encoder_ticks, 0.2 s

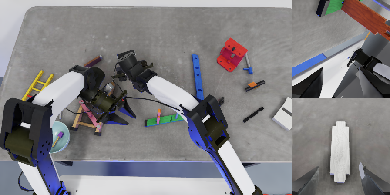R joints 43 144 117 -19 16 16, 509 93 41, 67 23 -71, 34 -94 1, 47. L joints -16 111 75 -67 57 -18, 258 79 108, -36 -77 -52, 35 -63 69, 41. Camera 13 15 839, 41 1 -91, 2 -100 0
2537,3681,3384,1830,2234,2228,47,1866,3306,2902,1285,2697,1838,41

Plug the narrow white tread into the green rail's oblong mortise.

2528,3727,3441,1818,2227,2230,48,1866,3306,2902,1285,2697,1838,42
